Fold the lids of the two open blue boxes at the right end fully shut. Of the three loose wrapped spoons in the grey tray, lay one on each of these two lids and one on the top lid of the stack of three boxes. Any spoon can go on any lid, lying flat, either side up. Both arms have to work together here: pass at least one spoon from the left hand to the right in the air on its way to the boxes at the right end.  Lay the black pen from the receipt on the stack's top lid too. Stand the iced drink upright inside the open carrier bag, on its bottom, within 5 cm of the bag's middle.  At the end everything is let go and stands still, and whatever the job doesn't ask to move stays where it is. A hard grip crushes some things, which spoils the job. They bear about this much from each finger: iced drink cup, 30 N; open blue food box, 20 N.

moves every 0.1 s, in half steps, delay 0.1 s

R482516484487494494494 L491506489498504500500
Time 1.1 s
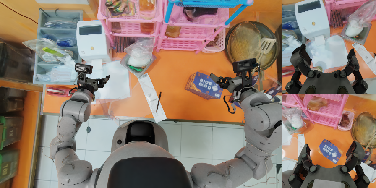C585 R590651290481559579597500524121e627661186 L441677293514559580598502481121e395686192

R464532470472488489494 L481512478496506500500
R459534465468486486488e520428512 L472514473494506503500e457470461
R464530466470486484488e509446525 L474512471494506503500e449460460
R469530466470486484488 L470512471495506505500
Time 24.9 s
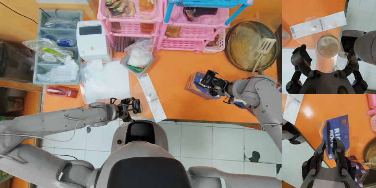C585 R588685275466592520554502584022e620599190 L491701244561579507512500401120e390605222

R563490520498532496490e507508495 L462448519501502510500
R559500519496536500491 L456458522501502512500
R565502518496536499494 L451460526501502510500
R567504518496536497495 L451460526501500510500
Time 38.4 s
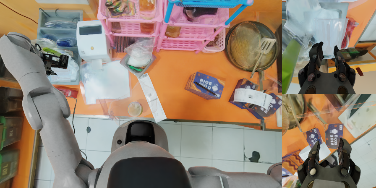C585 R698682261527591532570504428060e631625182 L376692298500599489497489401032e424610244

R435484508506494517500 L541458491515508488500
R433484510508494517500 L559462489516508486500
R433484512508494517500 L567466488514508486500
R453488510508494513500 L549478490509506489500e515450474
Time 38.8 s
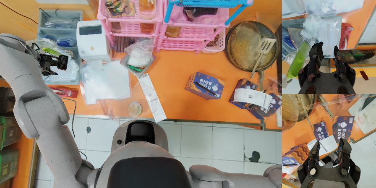C585 R686680262516592535571514431060e632631177 L385683297507600498491499400032e429598240

R451488510508494513500 L549482490509506489500e508452471
R437488510506494517500 L563482490514508486500
R454486516508496513500 L546484494511506491500
R457486509507496511500 L539486493509506491500
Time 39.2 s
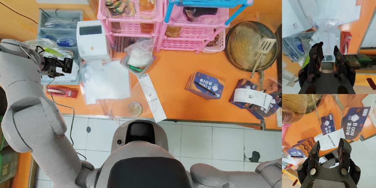C585 R675677263505592538571523434060e633640176 L396680295515599506486508401032e433588234

R440486505506494515500 L547488492512508486500
R434488500504494514500e501498474 L561484490516510484500
R431492495504494514500e500504468 L563484490516510486500
R418490492504494518500e500502466 L569484489514510486500
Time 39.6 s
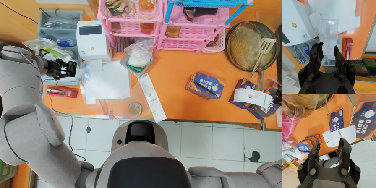C585 R665674266495590542571533438060e633639175 L406677294525596514480520404032e435582229

R408486491505492522500e500498466 L571484491514512484500e493464461
R404484494505490522500e498498470 L571484491516512484500e487464457
R413486495502492520500 L571482491516510484500
R427490499502494518500 L571482489514510484500
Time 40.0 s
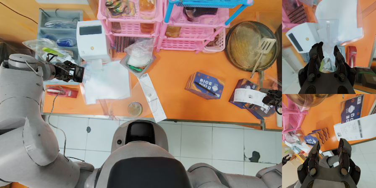C585 R649671266480587545568545443060e633640170 L420674292536590523475533409032e435576222

R434486502504494518500 L571484489516512484500
R436486504506494515500 L571484489516512484500
R434486504506494515500 L571484487514510486500e484480466
R434486500506494515500 L571484489514510486500e480482466
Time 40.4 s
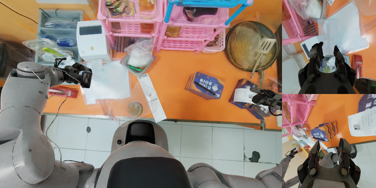C585 R634668267467582547564556447060e632640167 L434671290548583529472546416032e435572216

R434486500506494515500 L573482489516512484500
R434488500504494518500e498492486 L571484489516512484500
R434488500504492518500e498490486 L571484487514512484500
R435492498504494516500 L571484487514512484500
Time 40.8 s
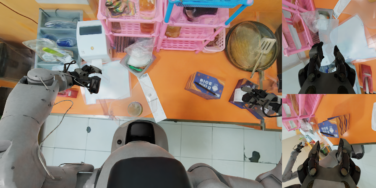C585 R619664267454575548558566453060e632641165 L449667288559573534471559425032e433569211

R433490498504494516500 L571484489514510484500e474496483
R433490496504494516500 L571486487514510484500e468498486
R433488498506494515500 L573482487516512484500
R433488496506494515500 L571484487514512484500
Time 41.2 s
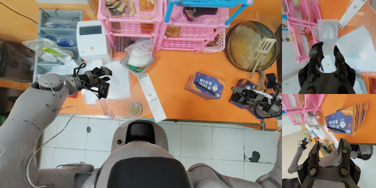C585 R605662267443567548551575458060e632641163 L463664287569562537472570434032e429568209

R433488496504494516500 L571484487514512484500
R433490496504494518500 L571486487514512484500
R433490496506494517500 L571488485514512484500e477510509
R433490494506494515500 L569488487514512486500e475512513
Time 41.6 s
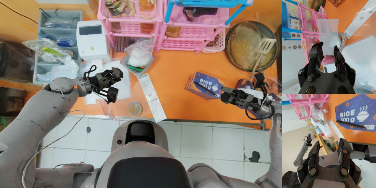C585 R591659267433557548543582462060e631641161 L477660285579549537476581446032e427569210

R431488495506492515500e499492494 L571486485514512484500
R431488495506492517500e500490496 L571486485514512484500
R433492494504494516500 L571488485512512484500
R433490494504494516500 L571486487512512484500
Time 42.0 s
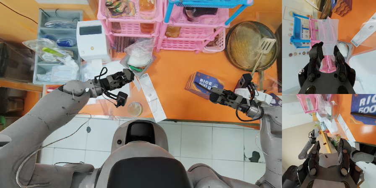C585 R577656266424546547534589468060e631641160 L491657283586536535481589458032e425572214

R431490495504492516500 L571488487514512486500
R429490495504492518500 L569488487514512486500e496524533
R429490495506494517500 L569488487514512486500e494528535
R429490495506494515500 L569484489514512484500
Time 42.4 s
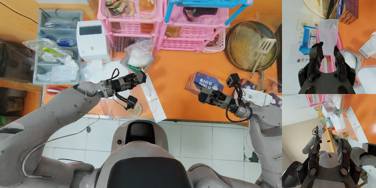C585 R563653265417534545523593472060e632641161 L506654280592523531487594470032e426576220

R429490493504492516500 L571486487514512484500
R429490493504492518500 L571488487514512486500
R429490495504492518500 L571488487514512486500e511534537
R457496495501494510500 L541492493509508491500e493526525
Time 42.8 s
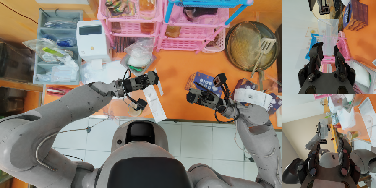C585 R549650264412521543512597477060e632641164 L520651278596509525496598482032e429581227

R461496495503496508500 L512496497
R458492499503496510500
R455496494501494510500
R473498497503498506500 Le478508503
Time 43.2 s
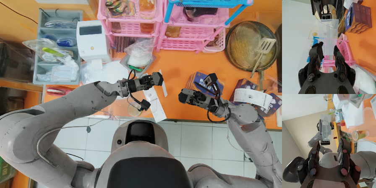C585 R540649264410514540506598479060e632640168 L523650278597506523498599484032e428584230

R477498497501498506500 Le472512503
R478496499501498506500
R477498497502496504500
R482496498502498504500
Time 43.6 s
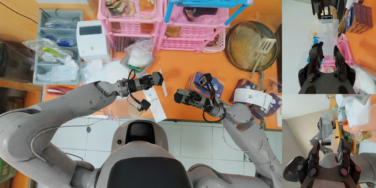C585 R536648264409510539502598480060e633640171 L523650278597505523499599484032e425585230

R484498500500498504500 Le474512503
R486498498 Le470514504
R486498500500498504500
R486496500
